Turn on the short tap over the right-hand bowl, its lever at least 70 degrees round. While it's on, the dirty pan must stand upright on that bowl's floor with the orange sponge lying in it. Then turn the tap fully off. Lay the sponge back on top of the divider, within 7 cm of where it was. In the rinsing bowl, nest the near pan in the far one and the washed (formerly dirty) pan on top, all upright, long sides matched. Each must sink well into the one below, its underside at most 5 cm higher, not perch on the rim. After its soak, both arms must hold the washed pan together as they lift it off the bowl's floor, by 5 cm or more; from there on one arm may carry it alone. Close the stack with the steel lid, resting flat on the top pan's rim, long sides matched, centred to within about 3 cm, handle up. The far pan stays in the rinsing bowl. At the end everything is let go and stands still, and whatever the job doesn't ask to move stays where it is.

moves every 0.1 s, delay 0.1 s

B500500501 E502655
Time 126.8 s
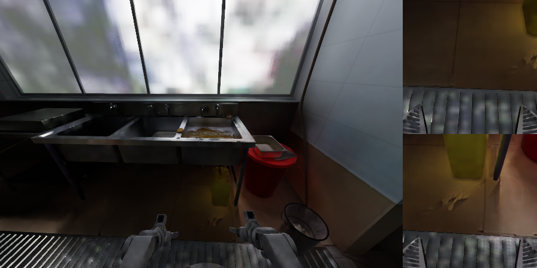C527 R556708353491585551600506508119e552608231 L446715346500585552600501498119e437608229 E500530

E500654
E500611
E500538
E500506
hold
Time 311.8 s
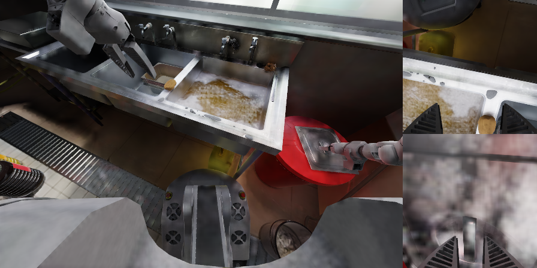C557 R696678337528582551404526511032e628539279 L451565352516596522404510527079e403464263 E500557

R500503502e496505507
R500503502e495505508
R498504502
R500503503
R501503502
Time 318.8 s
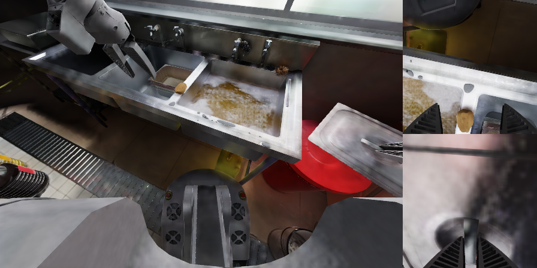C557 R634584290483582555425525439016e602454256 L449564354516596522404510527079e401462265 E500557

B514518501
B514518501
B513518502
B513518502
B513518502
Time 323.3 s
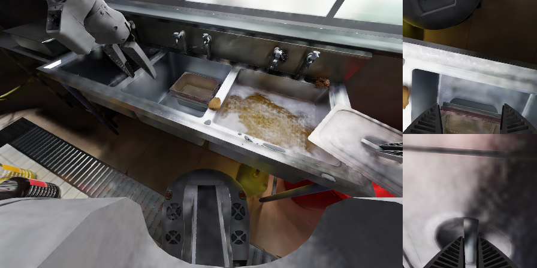C557 R638587291483582555424525439016e606457257 L454567356516596522404510527079e405465267 E500557

B518514500
B518515500
B518515500
B518515500
B518515500
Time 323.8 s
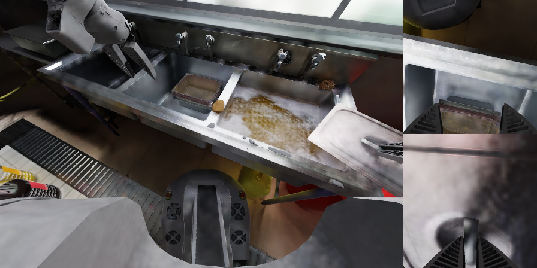C557 R635585288483582555425525438016e603455254 L449565351516596522404510526079e402464261 E500557

B518514500
B517514500
B517514500
B517514500
B518514500
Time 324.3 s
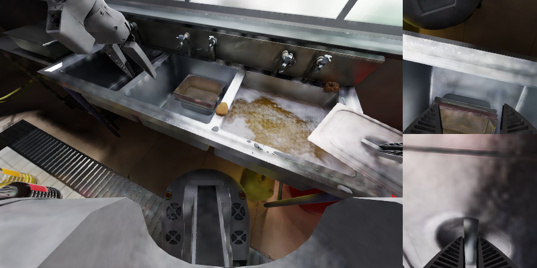C557 R635582289483582555425525439016e602452255 L450562354516596522404510527079e401461265 E500557

B518514500
B518514500
B518515500
B518515500
B518515500
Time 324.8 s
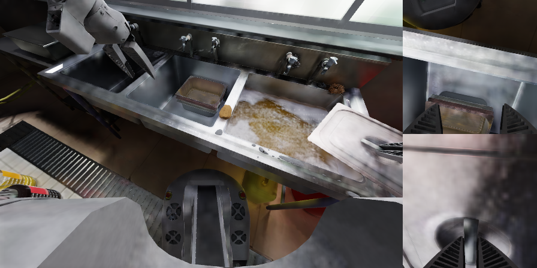C557 R634583291483582555425525438016e602453257 L449563354516596522404510526079e401462264 E500557

B518514500
B518514500
B518514500
B518514500
B518514500
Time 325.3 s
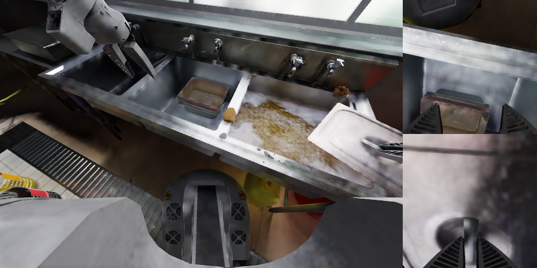C557 R637581295482582554426525437016e606451260 L451561355516596522404510525079e405460265 E500557

B518515500
B517515500
B517515500
B517514500
B518514500
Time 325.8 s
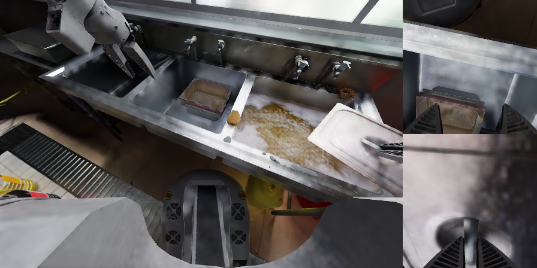C556 R635583289483582555425525439016e603454255 L450564352516596522404510526079e402462263 E500557

B518514500
B518514500
B518514500
B518514500
B518514500
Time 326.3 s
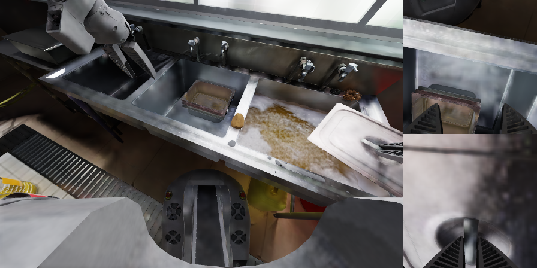C556 R635584292482582555426525438016e603454257 L450565354516596522404510526079e402463264 E500557

B518515500
B518515500
B518515500
B518515500
B518514500
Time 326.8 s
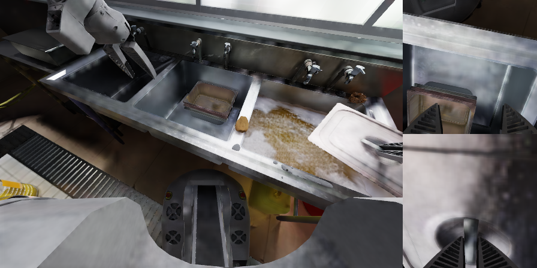C557 R637584292482582554426525438016e605454257 L451564353516596522404510525079e404463263 E500557

B518514500
B517514500
B517514500
B517514500
B518514500
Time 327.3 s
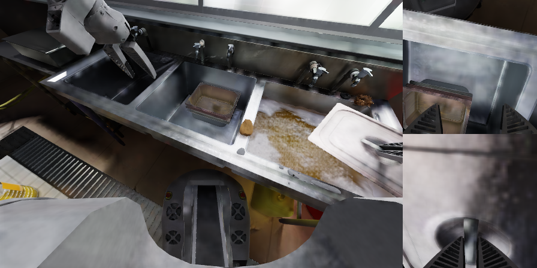C557 R635583292483582555425525439016e602453258 L450563356516596522404510526079e402462266 E500557

B518514500
B518515500
B518515500
B518515500
B518514500
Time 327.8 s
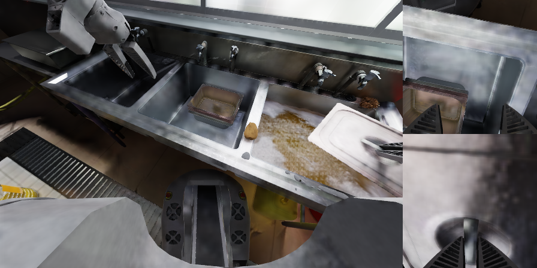C557 R636585289483582555425525439016e603455255 L451565353516596522404510527079e403464264 E500557

B518514500
B518514500
B514511500
B510508500
B507505500
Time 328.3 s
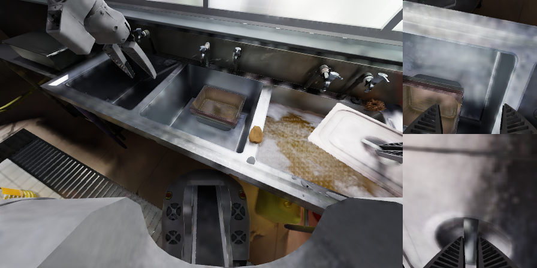C558 R635585289483582555425525438016e603455254 L450565351516596522404510526079e402464261 E500557

B504503500
hold
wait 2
R497498505501499501490e499500501
R489494521503498501490e496497500
R476486541507495502490e491494498
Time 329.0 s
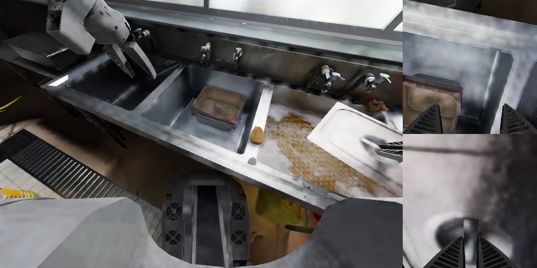C558 R634585291482581555426525438016e603455254 L450565351516596522404510526079e402464261 E500557

R462477556510492504490e487491494
R448468565512489505490e483488491
R433460566512487505490e477485490
R419454561511485506490e471484488
R406451549510483506490e467483486
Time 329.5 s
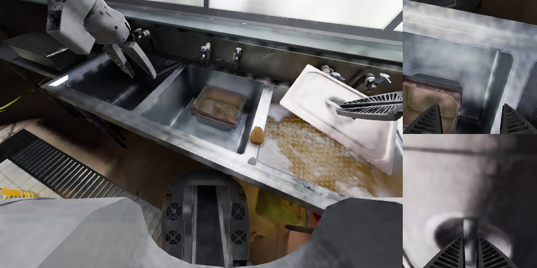C558 R607570321463567564436531430016e594450252 L450565351516596522404510526079e402464261 E500557

R397454532507482505490e463484484
R393460513504481504490e459485483
R395470494501481503490e458488482
R403482477498482502490e457491481
R414494464495483500490e457494481
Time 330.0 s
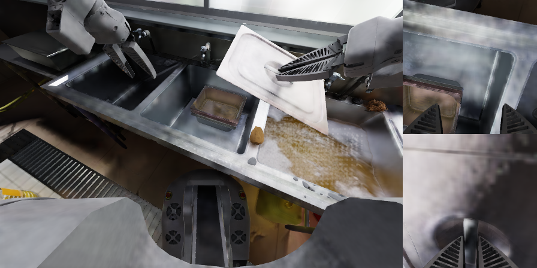C558 R552551331436558551460531414016e576443245 L450565351516596522404510526079e402464261 E500557

R428504456493485498490e457497481
R444512453492488497490e460500482
R459516455492491496490e465502484
R472516461493494496490e470503486
R483514470495496497490e478503490
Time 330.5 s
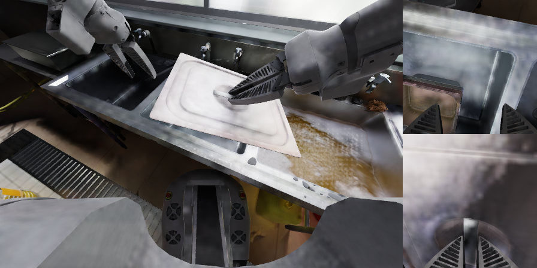C558 R521555311428564528481521404016e558442238 L450565351516596522404510526079e402464261 E500557

R492509483497498498490e488502495
R497503494e495501497
hold
hold
hold
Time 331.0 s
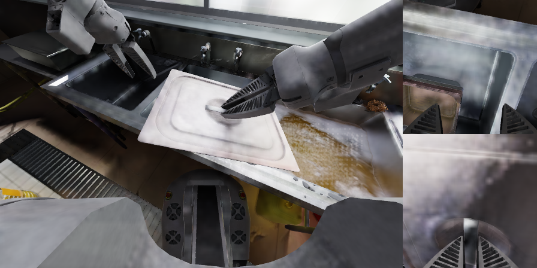C558 R516559303429567522486517402016e552443235 L450565351516596522404510526079e402464261 E500557

hold
R502500503e501500502
R507503513500502498490e501499511
R515509527499503496490e502500522
R521515540499504494490e503501535
R525520551499505493490e503503545
R528526560498505492490e504507553
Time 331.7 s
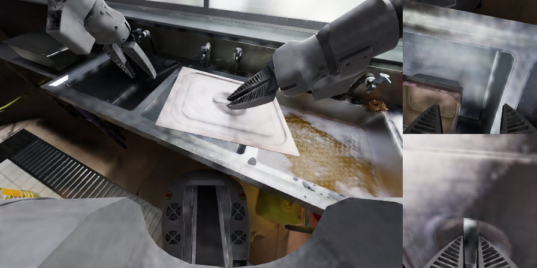C557 R521561313434571524483517403016e552443242 L450565351516596522404510526079e402464261 E500557

R528532567498506492490e504512560
R526538572499506492490e504518564
R522544574499505492490e504524566
R517550575500505493490e505531567
R512556574500505494490e505538565
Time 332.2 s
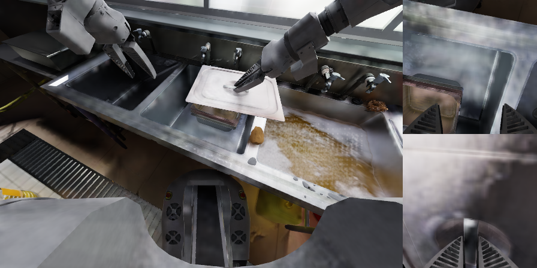C557 R535578353449580532475521406016e554452274 L450565351516596522404510526079e402464261 E500557

R506562569499505495490e505545562
R501565564500505496490e504550557
R496567556500504497490e504553551
R492566547500504499490e505554544
R490564539499505500490e504553537
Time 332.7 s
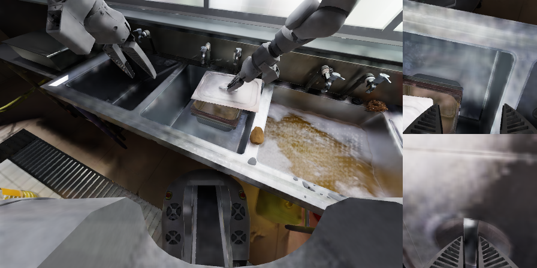C557 R535606387457582538469526409016e555473302 L450565351516596522404510526079e402464261 E500557

R490560530499505500490e504550530
R490553523499504500490e503545523
R491544516499504501490e503538517
R493534510e502529511
R496522505e501518507
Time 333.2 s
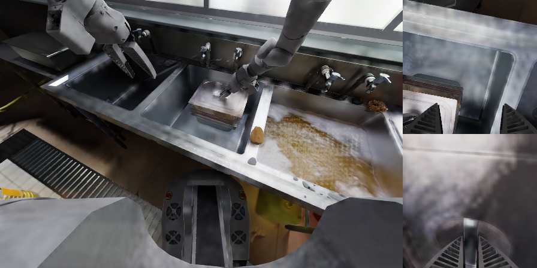C557 R530630401459582541462525411016e557494314 L450565351516596522404510526079e402464261 E500557

R500510502e501508503
R502504501
R502502501
R502501501
R502501501
R502501501
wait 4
R501504501
R502507503
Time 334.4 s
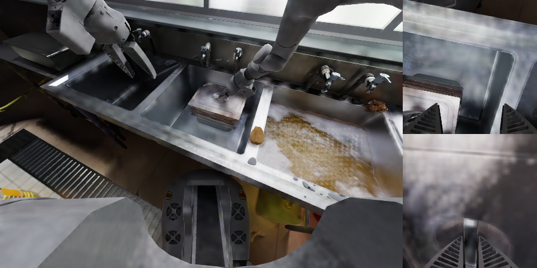C557 R529634402459582541461525411016e557499316 L450565351516596522404510526079e402464261 E500557

R502509503
R502509503
R502509502e510506502
R502507502e511505502
R501506501
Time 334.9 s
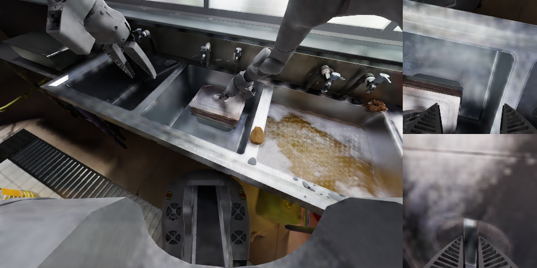C557 R530637404460582541461525411016e559502317 L450565351516596522404510526079e402464261 E500557

R500506501
R499507499
R499506499
R499504499
R499504499
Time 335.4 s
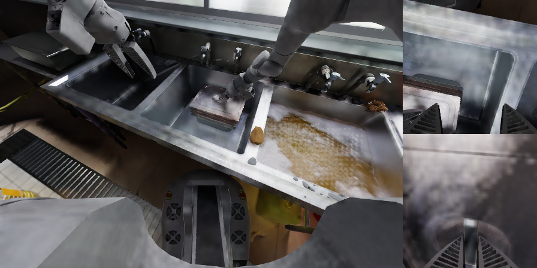C557 R531640405460582541461525412016e561505318 L450565351516596522404510526079e402464261 E500557

R500504498
R500504498
R500504499
R500503499
R500503499
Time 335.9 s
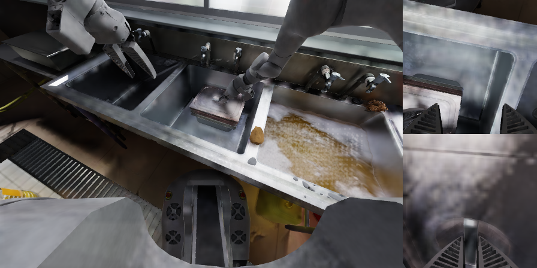C557 R530642405459582541461525411016e562506318 L450565351516596522404510526079e402464261 E500557

R500503499
R500504499
R501504499
R501503499
R501503499
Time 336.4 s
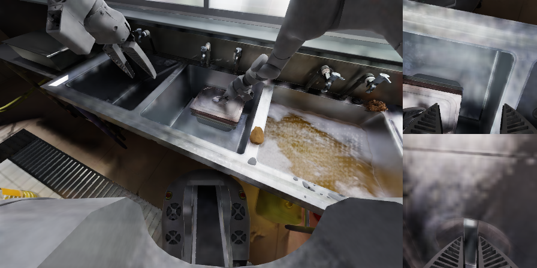C558 R530643405460582541461525411016e562508318 L450565351516596522404510526079e402464261 E500557

R500503500
R500503499
R500503499
R500502498
R500501498
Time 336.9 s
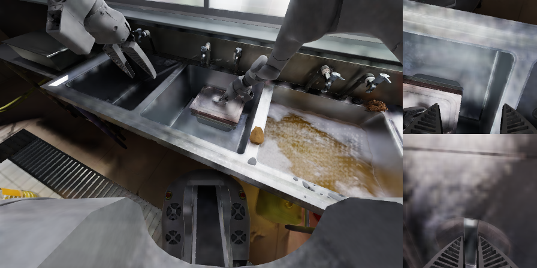C558 R530644406459582541461525412016e562509318 L450565351516596522404510526079e402464261 E500557

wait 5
R500501499500500500517
R500501499500500500517
R500500500500500500515
hold
hold
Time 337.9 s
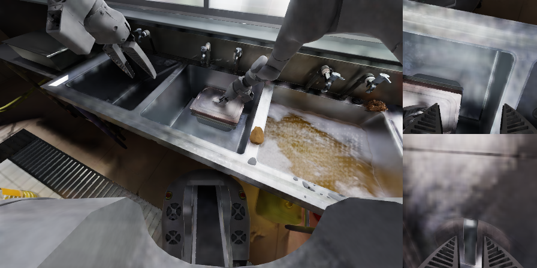C558 R531644405460582541461525411030e562507318 L450565351516596522404510526079e402464261 E500557

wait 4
R509480491
R519460483
R524446484
R523444483
R523444483
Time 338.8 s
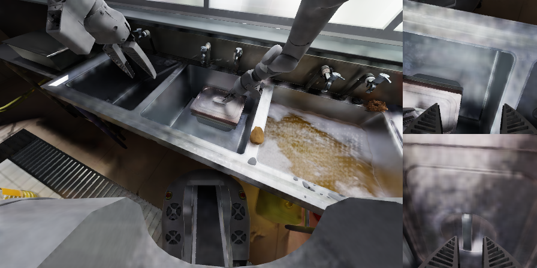C558 R538631398460582540461524411030e563494314 L450565351516596522404510526079e402464261 E500557

R523445483
R523445483e515455472
R523445482e517457469
R513464492
R505485500
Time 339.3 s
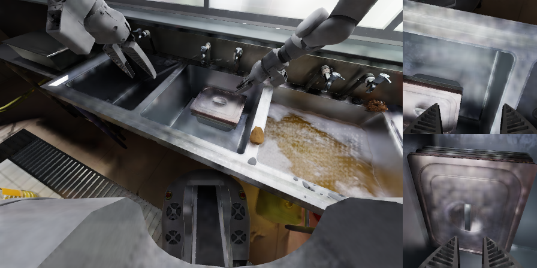C558 R550607388460582540461525411030e567474303 L450565351516596522404510526079e402464261 E500557

R500497500
hold
hold
hold
hold
hold
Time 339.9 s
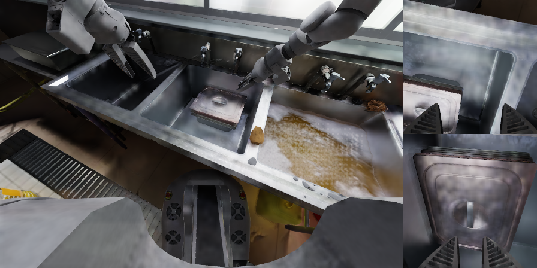C557 R550604389460582541461525412030e568472301 L450565351516596522404510526079e402464261 E500557

hold
hold
hold
hold
hold
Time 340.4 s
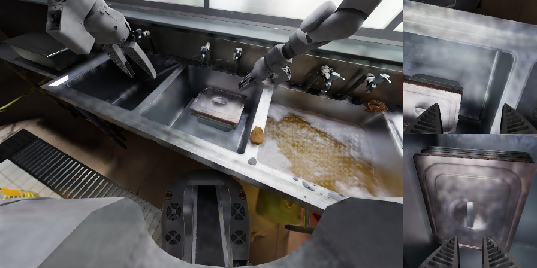C557 R550604389460582541461525412030e568472301 L450565351516596522404510526079e402464261 E500557

hold
hold
hold
hold
hold
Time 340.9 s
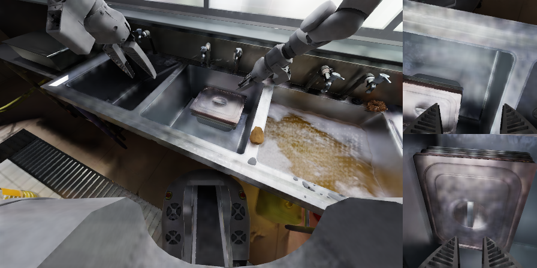C557 R550604389460582541461525412030e568472301 L450565351516596522404510526079e402464261 E500557

done
